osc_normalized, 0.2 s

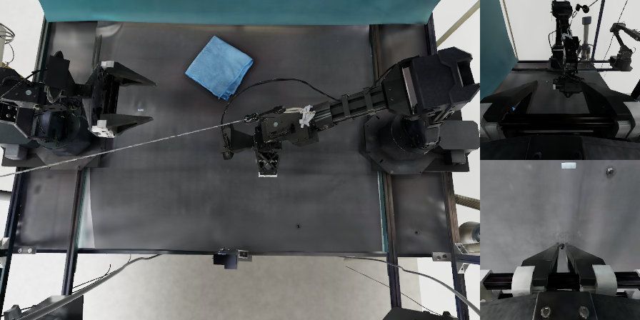R -52 -87 35, 0 -2 -100, 100 1 0, 7. L -4 175 295, -2 -100 -1, -100 2 1, 69. Camera -268 -18 925, 22 1 -98, 1 -100 0

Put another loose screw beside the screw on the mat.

[0.000, 0.000, 0.000, -0.011, -0.006, 0.000, 0.87, 0.000, 0.000, 0.000, 0.000, 0.000, 0.000, -0.99]
